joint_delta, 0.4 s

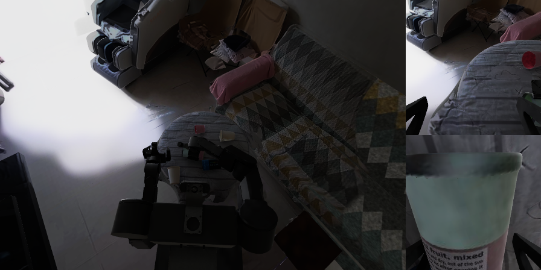R joints -53 2 75 -57 -38 23 74, 481 37 34, 15 -2 -99, 97 -20 16, 84. L joints -3 -6 2 113 5 0 -43, 437 238 168, 92 1 -39, 0 -100 -2, 99. Camera -105 -36 1234, 51 3 -86, 4 -100 0

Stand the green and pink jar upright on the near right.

R492493526505483498489491
